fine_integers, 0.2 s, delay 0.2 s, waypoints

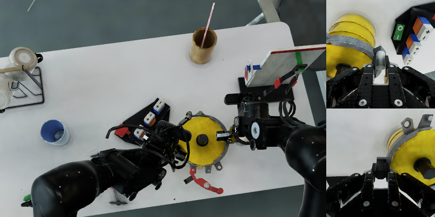R 356 -225 164, 7 -1 -100, 8 100 0, 23. L 375 -30 164, 34 -25 -90, 60 80 0, 18. Camera 184 16 1219, 27 -4 -96, -14 -99 0
35569,-22467,16365,1242,30677,-43,2296,37523,-3011,16421,8534,25803,-1905,1772

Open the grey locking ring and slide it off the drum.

35567,-22473,16364,1267,30695,-37,0,41516,-1060,16412,12178,24542,-2739,0
